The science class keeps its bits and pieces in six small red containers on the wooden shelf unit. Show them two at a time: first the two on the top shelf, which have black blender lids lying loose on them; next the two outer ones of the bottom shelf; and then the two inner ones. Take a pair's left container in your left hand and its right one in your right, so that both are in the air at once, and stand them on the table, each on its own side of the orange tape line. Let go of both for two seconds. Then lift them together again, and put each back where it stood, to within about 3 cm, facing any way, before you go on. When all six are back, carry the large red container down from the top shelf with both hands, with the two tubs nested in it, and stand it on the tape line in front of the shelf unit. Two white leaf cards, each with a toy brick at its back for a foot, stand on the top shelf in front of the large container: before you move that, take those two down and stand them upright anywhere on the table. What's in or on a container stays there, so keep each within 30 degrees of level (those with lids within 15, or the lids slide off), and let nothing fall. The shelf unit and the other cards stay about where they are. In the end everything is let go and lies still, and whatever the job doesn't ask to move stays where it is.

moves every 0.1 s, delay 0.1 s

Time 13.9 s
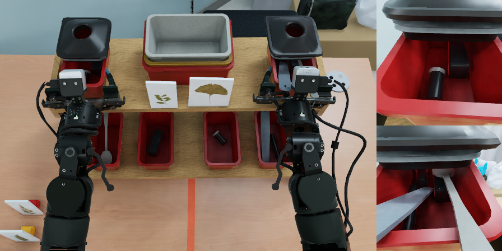C563 R557663366503514599600500497076e566677265 L447664366497514599600498504075e441681265

R500496457499493500490 L499495457499508500490
R501496443499491499490 L495493443501509501490
R503496434500490499490 L492496435501510501490
R508502434501491499490 L487501435501509501490
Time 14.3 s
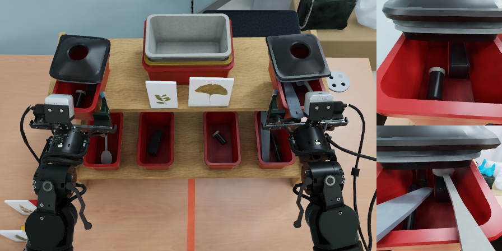C563 R557660347492513599600501508076e572677249 L447660348509513599600497491075e435682251

R511505438502493499490 L484505438502507501490
R510516443500495499490 L486513444501504501490
R507523447499496500490 L489521449500503500490
R499537455497498501490 L498534456498503499490
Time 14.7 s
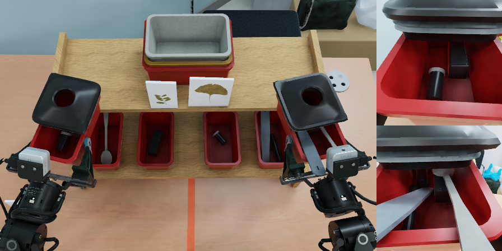C563 R560663321480509598598499520076e570673220 L443663322522509597598499478075e437679222

R494544461497499501490 L503543462
R487553464496498502490 L510552465496501499490
R485559465495499502490 L513558467496501498490e525481469
R484564464494500503490 L516563466495501497490e516479474
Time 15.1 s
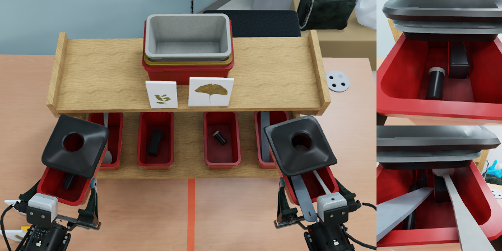C563 R556680306479509597597495522076e558669205 L446680308524509597597502476075e449674207

R482564464495499504490 L516565464495501497490
R484567465495500504490 L514566466495499497490
R486569466494501503490e493502499 L513567468495498497490e501497497
R494572474495505503490e496512509 L509570475496495498490e497507507
